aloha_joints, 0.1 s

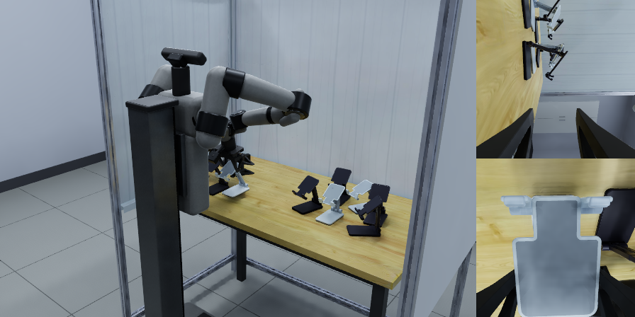R joints -67 39 -92 -131 -48 4 -72, 269 32 141, 19 3 -98, 0 100 3, 64. L joints -39 35 -64 -61 98 45 -64, 416 46 88, 10 -100 1, -1 1 100, 38. Camera -1053 -1133 821, 71 61 -34, 65 -76 0
[-0.676, 0.617, -1.117, -1.061, 1.708, 0.779, -1.114, 0.42, -1.175, 0.673, -1.605, -2.281, -0.834, 0.063, -1.258, 0.71]

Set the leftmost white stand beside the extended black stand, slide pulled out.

[-0.676, 0.617, -1.117, -1.061, 1.708, 0.779, -1.114, 0.42, -1.180, 0.646, -1.628, -2.259, -0.831, 0.087, -1.241, 0.58]
